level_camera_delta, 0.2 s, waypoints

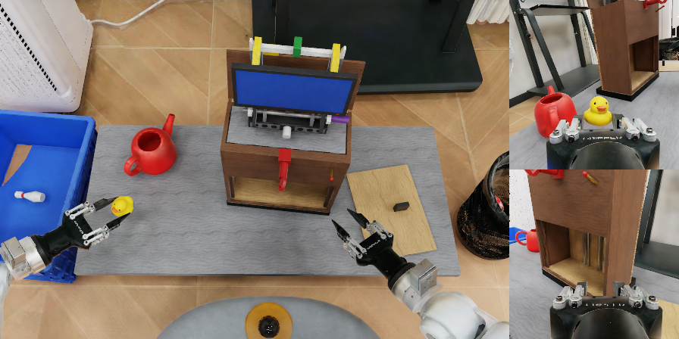R 192 945 332, -52 33 79, 83 -2 55, 41. L -299 960 360, 75 26 61, 59 15 -79, 43. Camera 1233, 0 90 43, 100 0 0

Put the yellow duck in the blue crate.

R520510500499501500506 L460510510497495503457
